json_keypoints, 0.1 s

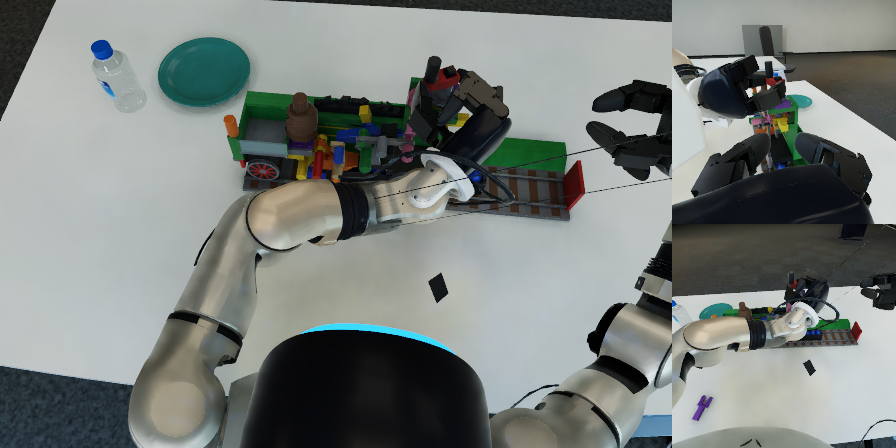R 398 -243 245, 25 95 -18, 97 -25 0, 24, tips -15 63 132, -15 95 129, -51 38 63. L 422 -62 250, 87 48 11, 48 -88 3, 42, tips 7 54 128, 8 105 135, 43 37 57. Camera -4 10 699, 44 6 -90, 14 -99 0
{"right": {"points": [368.9, -356.9, 267.2, 376.9, -237.1, 245.0, 419.8, -248.2, 245.1], "thumb": [-15.1, 63.3, 132.0], "index": [-15.2, 95.2, 129.3], "middle": [-50.7, 38.3, 62.9]}, "left": {"points": [317.4, -119.5, 237.0, 436.9, -89.4, 250.7, 407.0, -34.7, 248.9], "thumb": [6.5, 54.0, 127.7], "index": [7.5, 104.9, 134.7], "middle": [42.7, 37.0, 57.3]}}

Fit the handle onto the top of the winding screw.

{"right": {"points": [368.9, -356.7, 267.4, 373.8, -236.2, 245.2, 423.0, -248.9, 245.2], "thumb": [-15.0, 64.1, 131.8], "index": [-15.1, 94.7, 129.1]}, "left": {"points": [317.4, -118.8, 236.3, 439.1, -92.8, 249.9, 404.7, -29.8, 247.9], "thumb": [6.7, 53.4, 127.7], "index": [7.5, 104.7, 134.7], "middle": [42.7, 37.0, 57.2]}}
